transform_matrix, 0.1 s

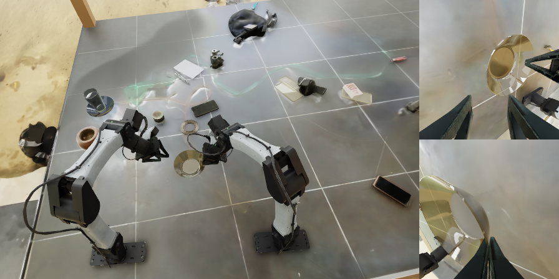R 314 -37 203, -5 55 -83, -4 -84 -55, 3. L 319 131 266, 0 -55 -84, 2 -84 55, 41. Camera -121 -50 1047, 54 -2 -84, -7 -100 -2
right matrix: 0.998 -0.039 -0.048 0.314 -0.006 -0.835 0.550 -0.037 -0.062 -0.548 -0.834 0.203; gripper: 0.003
left matrix: 1.000 0.024 -0.005 0.319 0.017 -0.835 -0.549 0.131 -0.017 0.549 -0.836 0.266; gripper: 0.041

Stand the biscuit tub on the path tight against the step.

right matrix: 1.000 -0.024 -0.011 0.319 -0.013 -0.828 0.561 -0.037 -0.022 -0.561 -0.828 0.217; gripper: 0.000
left matrix: 1.000 0.022 -0.011 0.320 0.011 -0.827 -0.562 0.127 -0.022 0.562 -0.827 0.266; gripper: 0.040
